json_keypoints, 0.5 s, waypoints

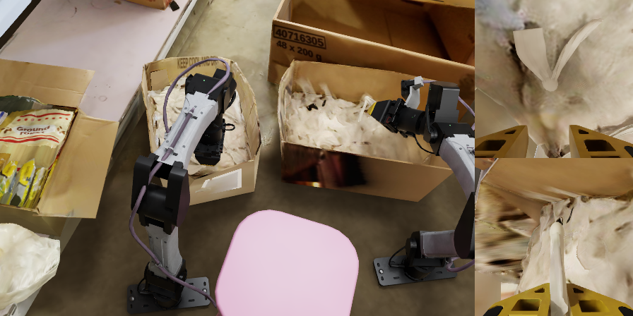R 351 -245 211, 67 58 -47, 2 -64 -76, 6. L 291 180 175, -1 7 -100, 98 -18 -2, 25. Camera -310 177 1145, 51 -6 -86, -11 -99 0
{"right": {"points": [270.4, -314.3, 267.3, 350.5, -236.8, 221.0, 351.1, -253.4, 201.3]}, "left": {"points": [292.3, 171.2, 294.4, 313.2, 175.9, 174.1, 268.6, 184.1, 175.2]}}

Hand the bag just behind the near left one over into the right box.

{"right": {"points": [268.8, -315.2, 244.8, 346.9, -241.1, 190.9, 346.4, -254.2, 175.9]}, "left": {"points": [294.9, 173.5, 280.0, 310.3, 181.1, 159.0, 264.8, 186.9, 162.3]}}
